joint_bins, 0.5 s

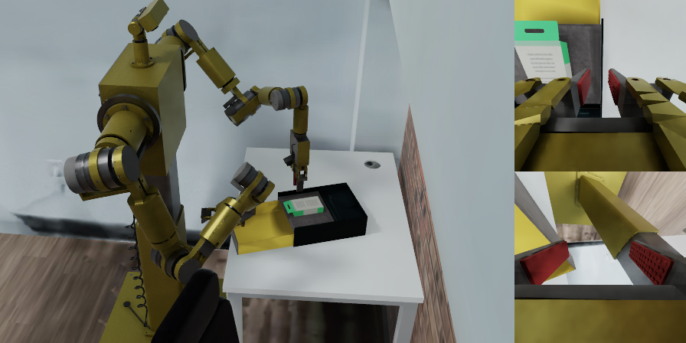R joints -73 91 -137 109 59 -109 -28, 205 -78 93, -51 45 -73, -86 -30 41, 81. L joints -132 -102 145 -81 -29 114 97, 464 142 107, 1 1 -100, -34 94 0, 27. Camera 492 -1562 1324, -8 82 -56, 99 10 0

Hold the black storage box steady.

128 128 128 128 128 128 128 235 130 129 130 128 128 126 129 80
